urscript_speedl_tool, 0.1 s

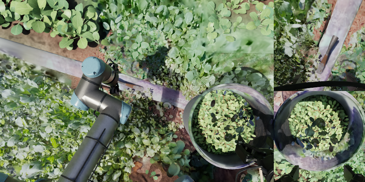R 361 699 -93, 2 87 49, -100 1 3, 88. L -119 1003 138, 20 98 -4, -6 5 100, 87. Camera 1225, -3 100 9, 100 3 0

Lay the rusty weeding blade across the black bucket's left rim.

speedl(in_tool([0.000, 0.000, 0.000, 0.00, 0.00, 0.00]), a=5) # right
rq_move(0) # right
speedl(in_tool([-0.027, 0.030, 0.188, 0.22, -0.06, 0.48]), a=5) # left
rq_move(1) # left
